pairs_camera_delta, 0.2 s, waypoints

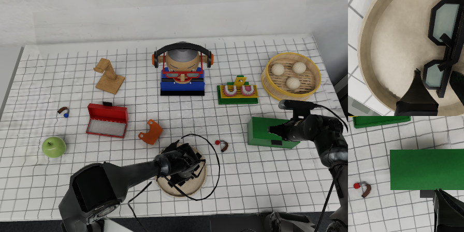R 361 55 760, 6 13 99, 99 8 -7, 0. L 37 208 829, 2 44 90, 71 -64 29, 45. Camera 857, -3 -44 -90

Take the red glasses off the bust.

R: position x=+0 y=+0 z=+0 rotation rx=+0.0 ry=-0.1 rz=+0.0 | L: position x=+0 y=-9 z=-17 rotation rx=-0.4 ry=+0.2 rz=+0.1 grip=+1
